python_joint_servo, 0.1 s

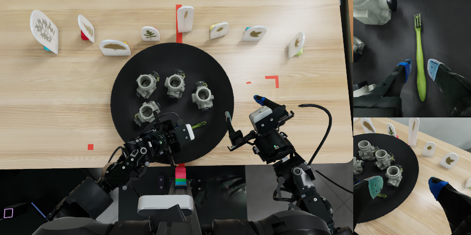R joints -40 42 1 119 26 7 -10, 249 -157 199, 80 39 -46, 48 -88 8, 72. L joints 0 -23 46 88 2 -24 30, 197 -2 36, 27 -52 -81, -95 -30 -13, 27. Camera 146 1 850, 12 1 -99, -2 -100 -1
right.servo_j([-0.692, 0.740, 0.020, 2.079, 0.456, 0.124, -0.169])
right.gripper.move(0.072)
left.servo_j([0.005, -0.401, 0.801, 1.536, 0.035, -0.426, 0.523])
left.gripper.move(0.027)

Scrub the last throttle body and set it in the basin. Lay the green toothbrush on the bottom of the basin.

right.servo_j([-0.692, 0.740, 0.022, 2.075, 0.454, 0.125, -0.166])
right.gripper.move(0.073)
left.servo_j([-0.005, -0.400, 0.800, 1.530, 0.027, -0.440, 0.520])
left.gripper.move(0.028)
